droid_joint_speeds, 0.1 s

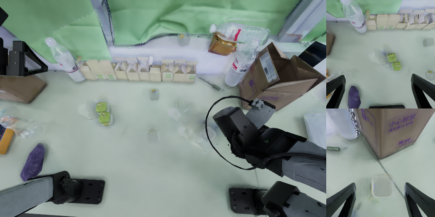R joints 39 70 29 -27 50 60, 254 -269 81, 68 -44 -59, -53 -85 2, 71. L joints 12 76 97 -84 7 11, 270 350 303, 47 -2 -88, -1 -100 2, 98. Camera 51 1 548, 45 4 -89, 5 -100 -2

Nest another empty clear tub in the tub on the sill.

[0.00, 0.01, 0.02, 0.00, 0.00, 0.00, 0.26, 0.00, 0.00, 0.00, 0.00, 0.00, 0.00, 0.00]
